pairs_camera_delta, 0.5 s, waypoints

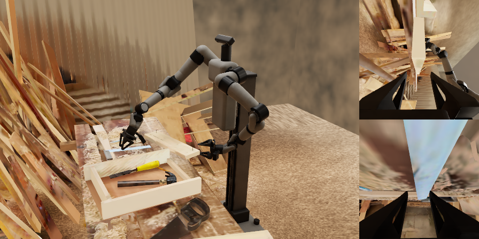R -335 157 1975, -52 85 8, 39 32 -86, 47. L 116 171 1977, -100 -2 4, 0 -94 -34, 55. Camera 852, 0 -94 -34

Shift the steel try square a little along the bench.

R: position x=-11 y=+0 z=-5 rotation rx=-0.3 ry=-0.2 rz=+0.4 grip=+1 | L: position x=+0 y=+0 z=+0 grip=+1
